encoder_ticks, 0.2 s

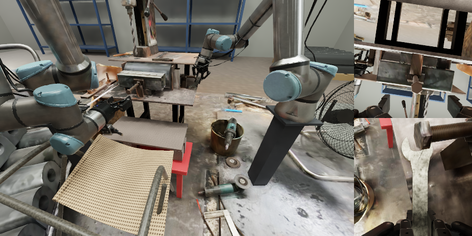R joints 113 -66 114 -141 -77 49, 431 -153 17, -4 23 -97, 44 88 19, 26. L joints -69 -64 138 -74 -57 172, 38 258 78, 98 -21 0, 20 97 -14, 87. Camera -557 5 368, 83 -1 -56, -1 -100 0
3333,1298,3342,449,1172,2606,26,1267,1319,3623,1203,1404,4005,87

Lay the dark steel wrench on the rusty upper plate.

3315,1246,3344,527,1150,2548,0,1267,1319,3623,1203,1404,4005,87
